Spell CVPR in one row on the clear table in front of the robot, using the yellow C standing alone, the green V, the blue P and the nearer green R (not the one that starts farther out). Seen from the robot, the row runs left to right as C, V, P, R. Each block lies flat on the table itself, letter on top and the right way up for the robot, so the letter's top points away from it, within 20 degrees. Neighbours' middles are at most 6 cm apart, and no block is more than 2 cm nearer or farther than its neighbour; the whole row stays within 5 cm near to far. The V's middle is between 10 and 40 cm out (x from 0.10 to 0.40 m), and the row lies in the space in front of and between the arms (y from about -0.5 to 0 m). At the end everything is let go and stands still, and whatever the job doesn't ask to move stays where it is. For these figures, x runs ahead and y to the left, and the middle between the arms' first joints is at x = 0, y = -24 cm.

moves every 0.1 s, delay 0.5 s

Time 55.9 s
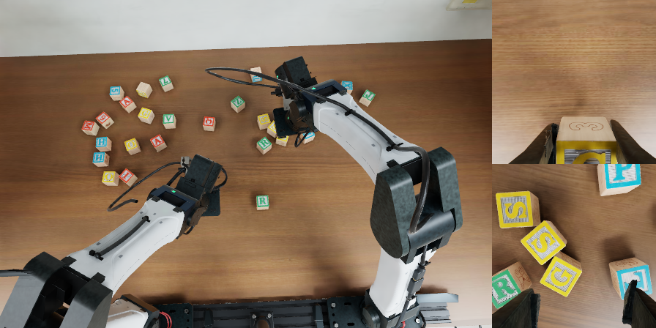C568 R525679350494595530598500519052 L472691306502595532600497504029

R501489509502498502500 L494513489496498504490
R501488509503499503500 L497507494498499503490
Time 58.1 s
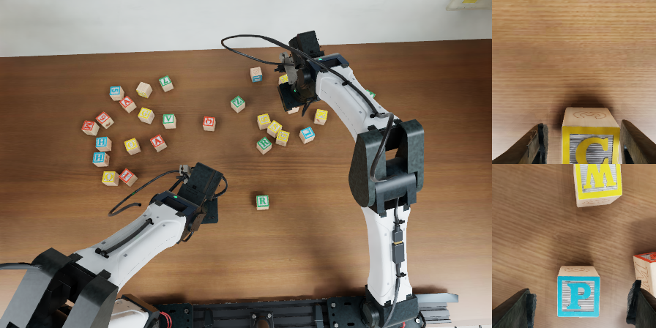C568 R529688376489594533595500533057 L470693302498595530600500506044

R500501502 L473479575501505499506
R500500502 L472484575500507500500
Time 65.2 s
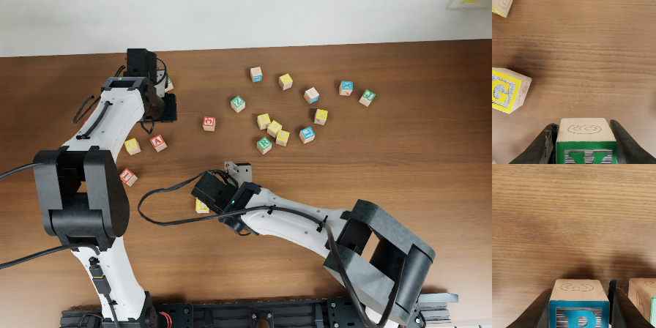C568 R495694304499594533600499507029 L445681361498594535600499507029

L501492493
L502492493
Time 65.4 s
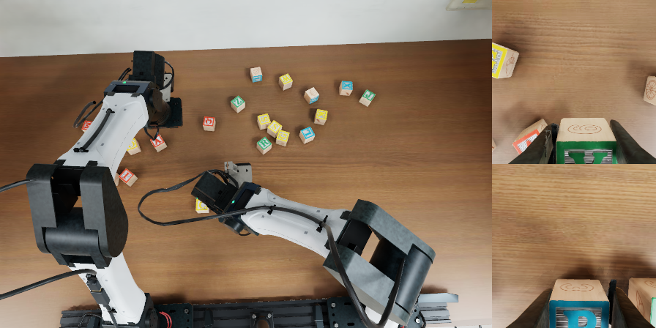C568 R495694304499595533600499507029 L451677353499594533600499506029

L502491494
L502491494
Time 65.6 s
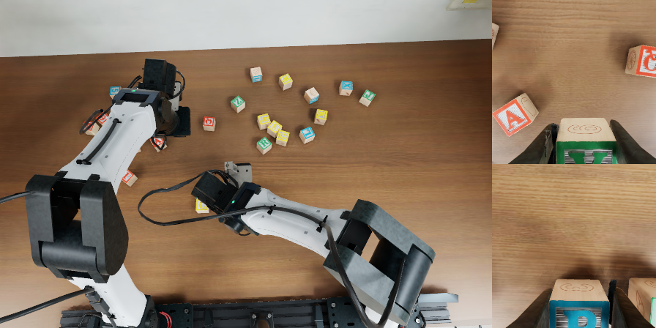C568 R495694304499595533600499507029 L454676348499595532600499505029

L502492496
L501495497
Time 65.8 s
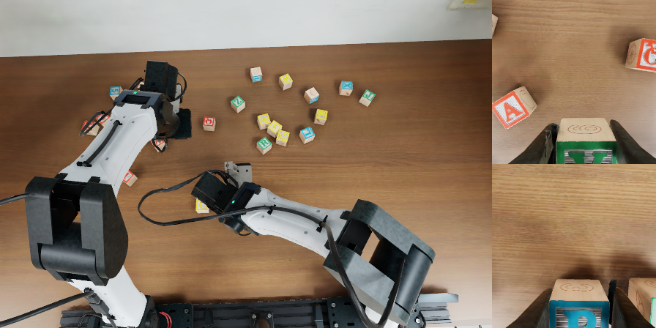C568 R495694304499595533600499507029 L455677347499595531600499507029

L501499498
L500501498
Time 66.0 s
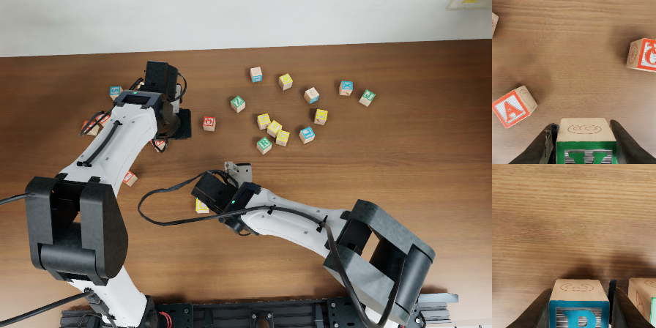C568 R495694304499595533600499507029 L455677346498595530600499507029

hold
hold
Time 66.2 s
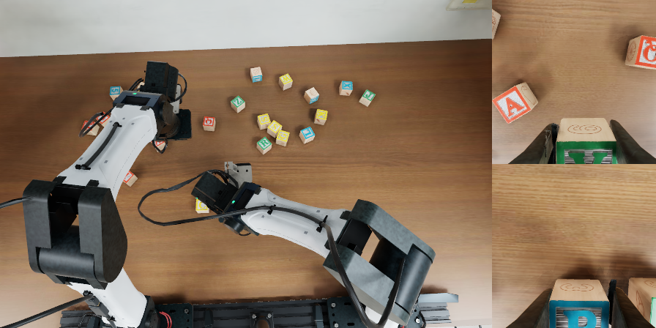C568 R495694304499595533600499507029 L455675346498595531600500507029

hold
hold
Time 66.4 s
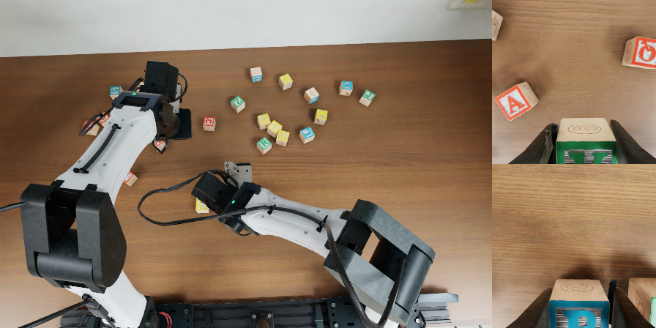C568 R495694304499595533600499507029 L455674345498595532600500507029

R500499500500500500516
R500499500500500500516
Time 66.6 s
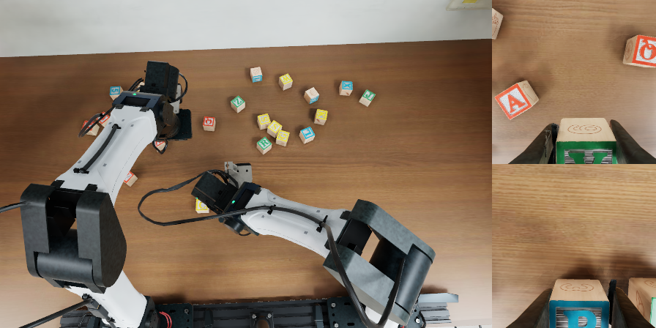C568 R495694304499595533600499507029 L455674345497595531600500507029

R500488500501500502510
R500477500502500504500
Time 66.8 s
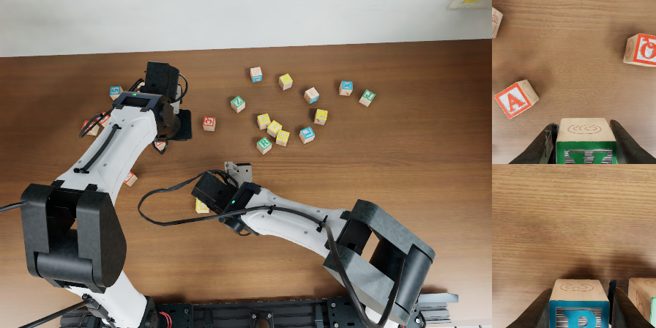C568 R495694304499595533600499507029 L455674345497595531600500507029

R500461501504501506500 L506500493
R498446503506501509500 L511499485
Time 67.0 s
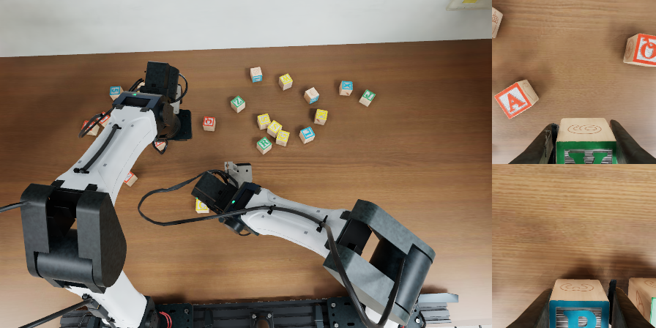C568 R495694304499595533600499507029 L455674345497595531600500507029

R515447503506500509500 L523498469
R532454502505500508500 L530497458
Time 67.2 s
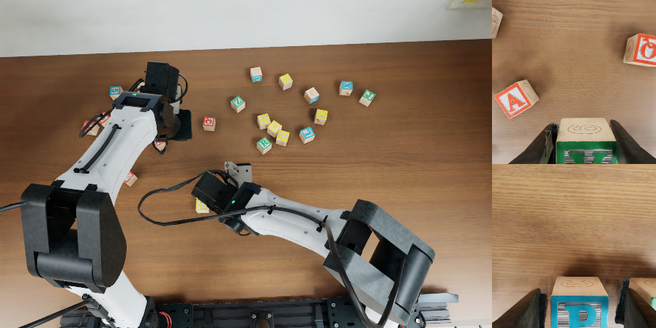C568 R495694304499595533600499507043 L455674345497595531600500507029

R557469497503500504500 L536499449
R568481493501498503500 L538502447502498499490
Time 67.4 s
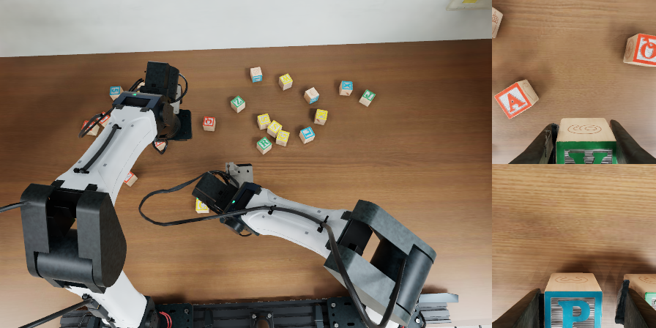C568 R496693303500595532600498507043 L455675345497595531600500507029

R570489491500496502500 L537509446502497499490
R566492492501494503500 L536514446501496500490
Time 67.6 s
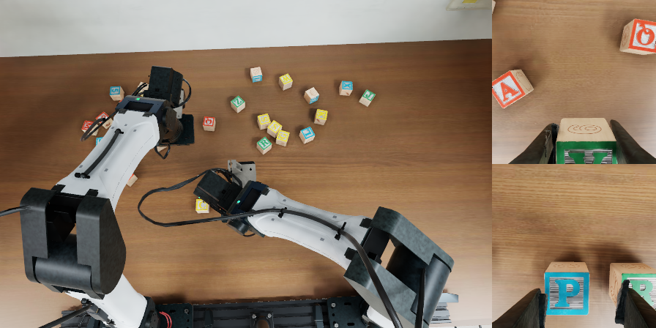C568 R497689303499594533600499507043 L457675342497595530600501507029

R548494493501492503500 L530526454501494500490
R533495494501491503500 L525535463501493500490
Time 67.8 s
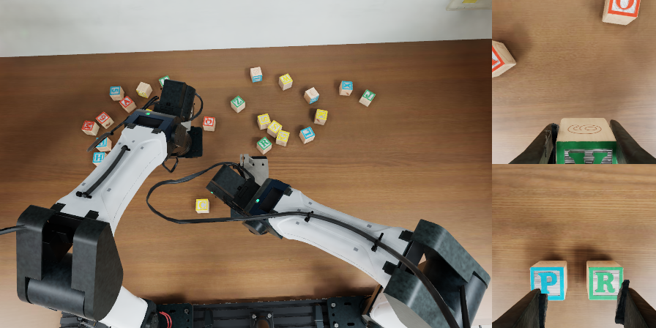C568 R504680304496593536600503503043 L464674332498595530600501504029

R511495497501491503500 L511542479500493500490
R500495498501492503500 L501545491500494501490
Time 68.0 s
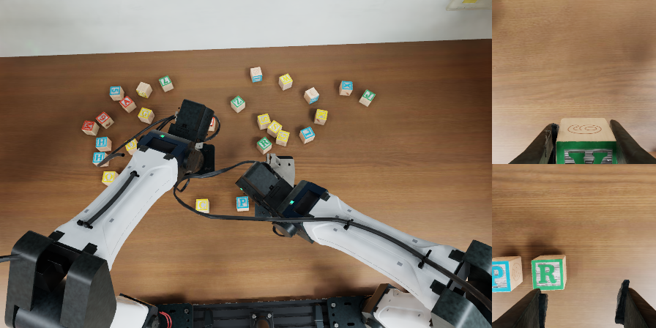C568 R518679303497593536600503500043 L471675322499595531600501502029

R493494499501493503500 L495540498499495502490
R493494499501495503500 L494536496496497504490
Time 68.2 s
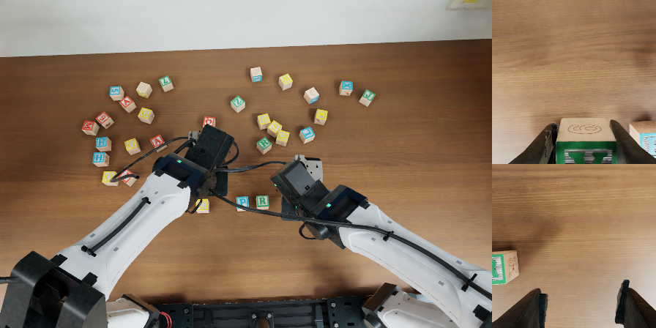C568 R531678302498593536600503498043 L478677312500595531600500500029

R494494500501496504500 L496523497497498504490
R494494500501496504500 L497515499498499503490
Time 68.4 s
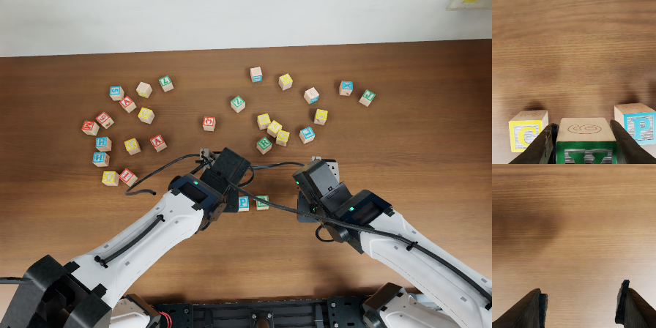C568 R537678301497593536600503500043 L483682305500595532600499501029

R495495500501497503500 L497511499
R496496500 L497510500
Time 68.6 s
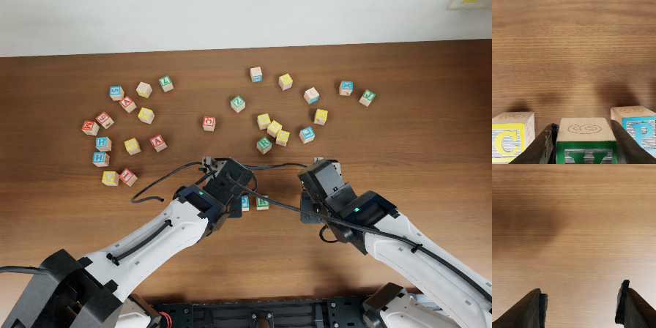C568 R538678301497593536600503502043 L484686305502594535600497504029

R498498500 L497510500
R498498501 L498510500
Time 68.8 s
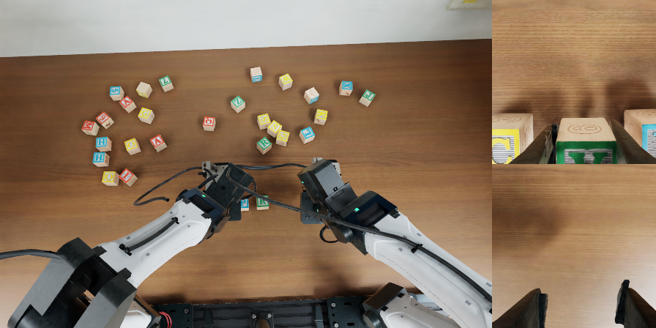C568 R538678301496593536600503503043 L483692304500594533600498505029

R499499501 L498508500
L499504500
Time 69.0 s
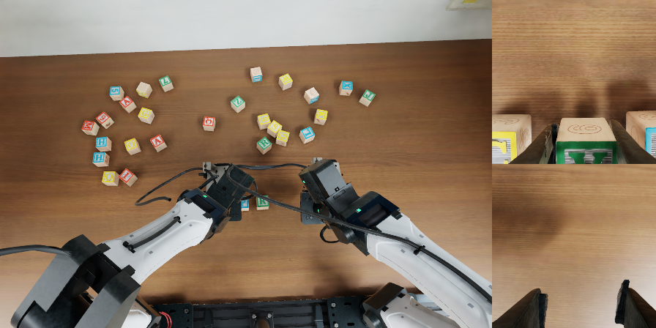C568 R537678300494593536600505505043 L483693304499594533600499506029

hold
hold
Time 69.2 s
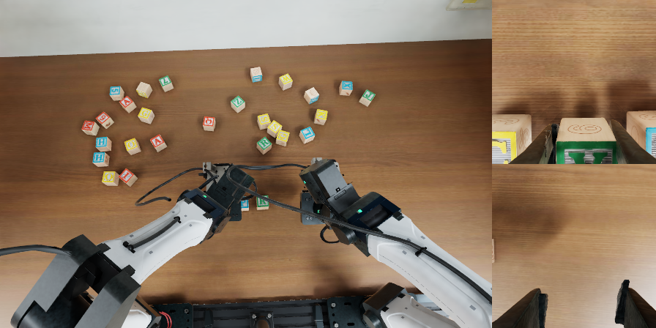C568 R537677300493593536600506506043 L483693304499594533600499506029

hold
L500500500500500500516
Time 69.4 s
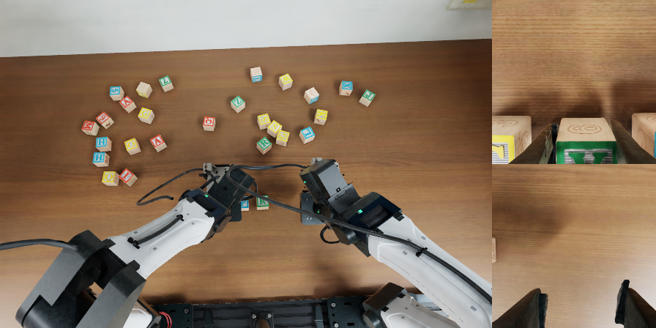C568 R537677300492593536600506506043 L483694304498595532600500506029

L500499500500500500516
L500490501502500498511
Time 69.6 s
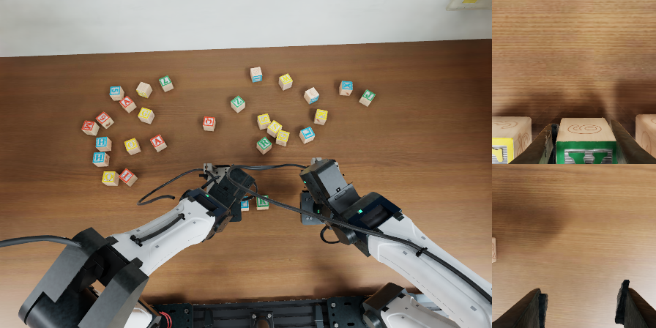C568 R537677300492593536600506506043 L483695304497595532600501506029

L500480501504500497500
L501464501507500494500
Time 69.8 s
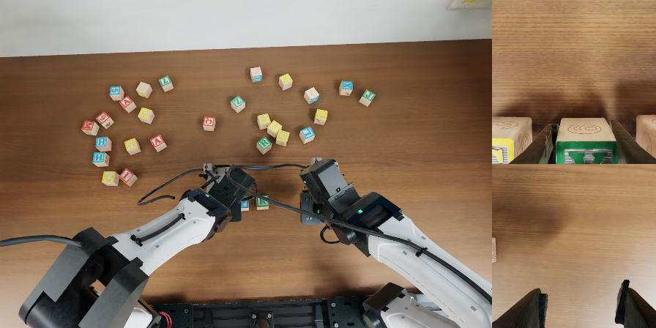C568 R537677300492593536600506506043 L483695304497595532600501506029

L501451502510500492500
L488453499508500494500
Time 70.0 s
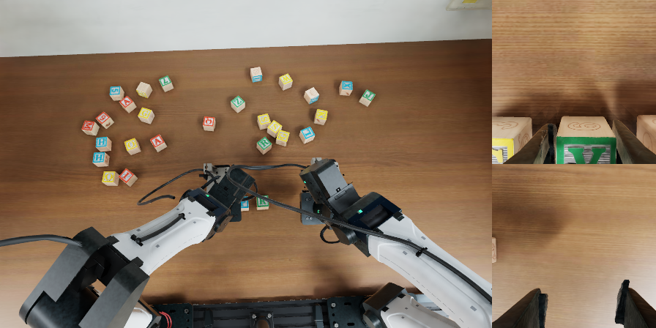C568 R537677300492593536600506506043 L483695304497595532600501506038

L475462495504500496500
L455475491
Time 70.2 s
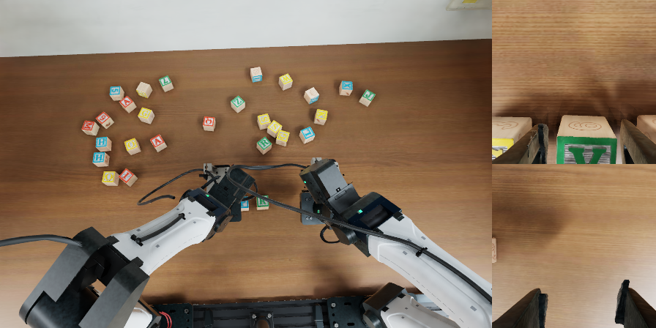C568 R537677300492593536600506506043 L483695304497595532600501506044

L441485487
L437493483500505499500
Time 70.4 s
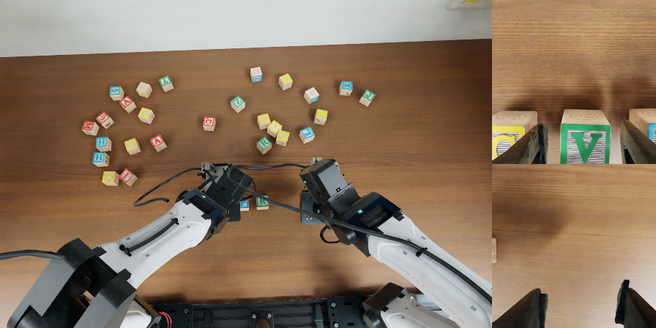C568 R537677300492593536600506506043 L483690304499594535600498506044

L442497482500508499500
L459499485500510499500
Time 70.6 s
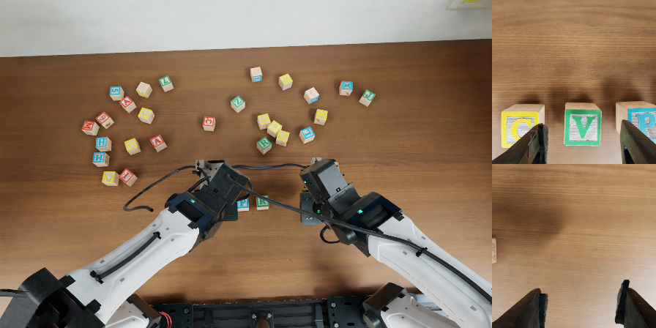C568 R537677300492593536600506506043 L481682304502592539600495507044

L473500488500511499500
L491500492500511499500
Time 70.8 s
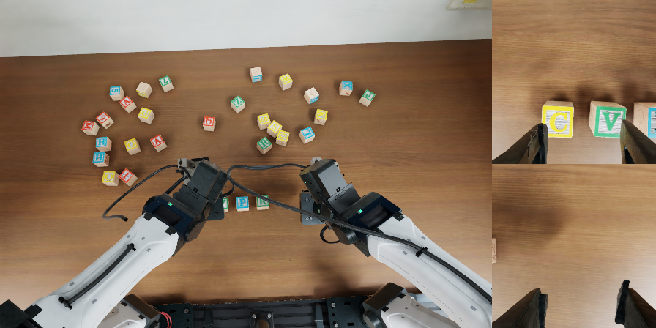C568 R537677300492593536600506506043 L475679303501591540599494510044

L500499494500510498500
L505499495500508498500
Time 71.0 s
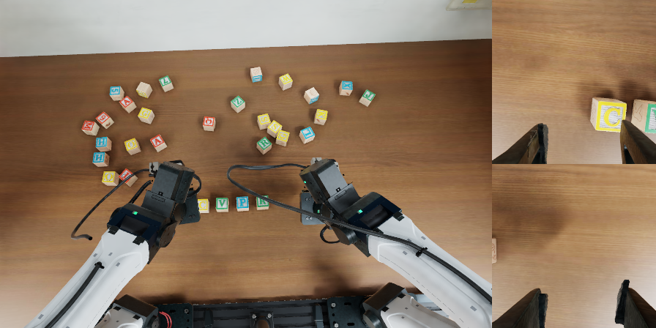C568 R537677300492593536600506506043 L462677301500591541599494514044

L504498496500506498500
L504498496500504498500
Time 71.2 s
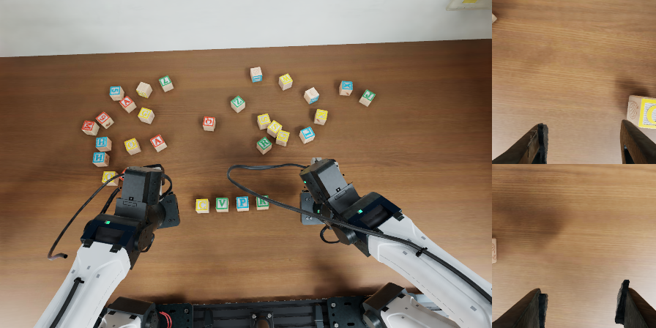C568 R537677300492593536600506506043 L450677299499591541599495515044

L504498497500503498500
L503498498501502498500
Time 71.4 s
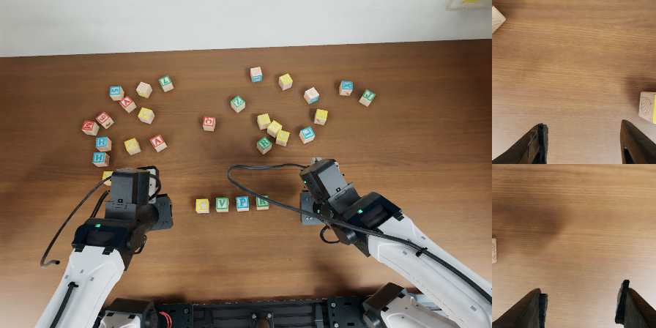C568 R537677300492593536600506506043 L448678298500591540599495512044

L502499498
hold
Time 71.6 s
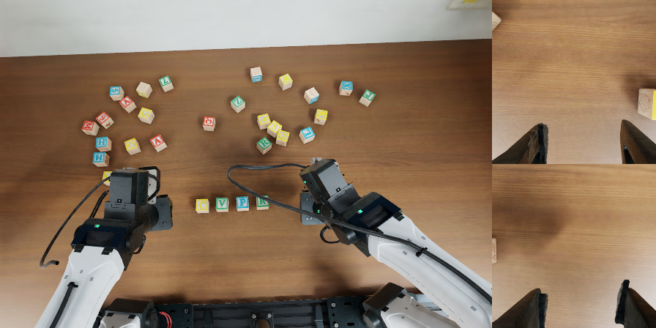C568 R537677300492593536600506506043 L448678298501592540599495509044

hold
hold
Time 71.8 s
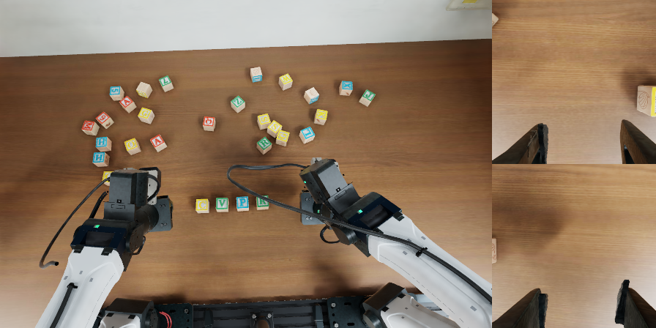C568 R537677300492593536600506506043 L449677298502592540600494508044

hold
hold
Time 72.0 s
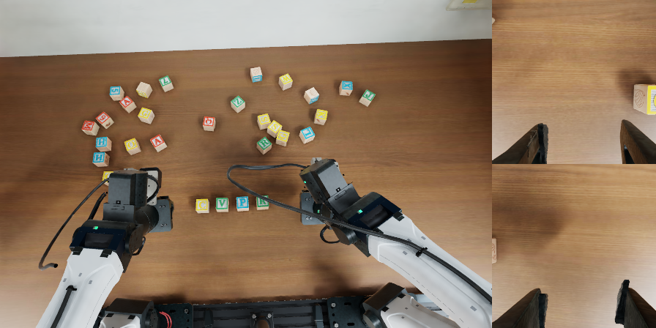C568 R537677300492593536600506506043 L449677297503591540600493507044

hold
hold
